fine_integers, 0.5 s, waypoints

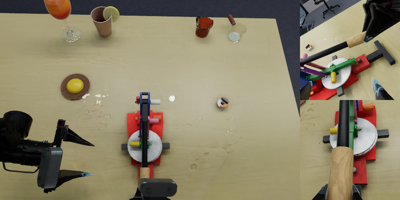R 220 3 92, 81 16 -57, 0 -96 -27, 23. L 280 139 148, -7 -94 -33, -87 21 -44, 69. Camera 158 -11 746, 42 0 -91, -1 -100 0
22004,288,9171,-25747,1800,-13120,2347,28031,13854,14754,10464,-18706,12761,6874

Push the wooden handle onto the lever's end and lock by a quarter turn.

21998,938,9342,-21986,3389,-11314,0,28045,13859,14746,10460,-18727,12774,7037
